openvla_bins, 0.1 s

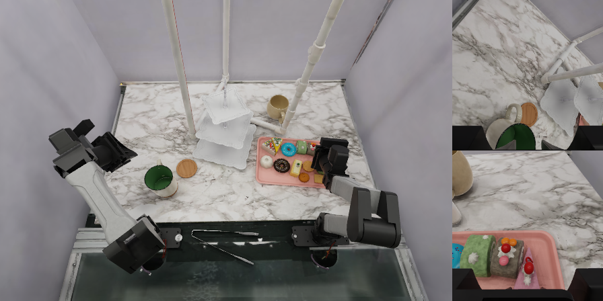R 389 41 1048, 10 -43 90, 99 10 -6, 37. L -308 24 809, 22 -26 94, 77 -55 -33, 32. Camera 961, 0 -49 -87

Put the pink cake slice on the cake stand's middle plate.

128 124 121 130 128 127 87 128 128 128 128 128 128 111
